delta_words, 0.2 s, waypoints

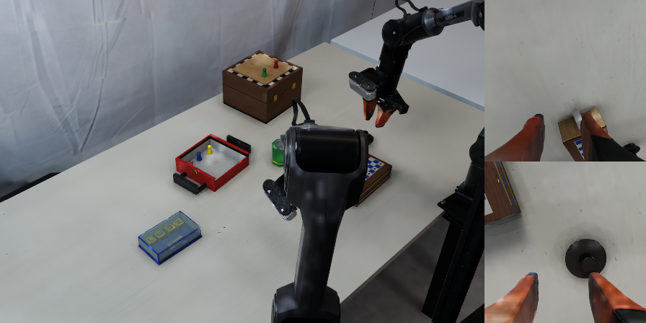R 313 776 1123, -12 99 -5, -45 -1 89, 34. L 146 773 834, 21 90 37, -48 -24 85, 26. Camera 870, 0 63 78, 100 0 0

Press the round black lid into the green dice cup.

R left 1 down 5 away 19 tipnear 1 cw 3 tipleft 1 close 1 L left 11 up 6 near 23 tipaway 1 cw 4 tipleft 3 open 1
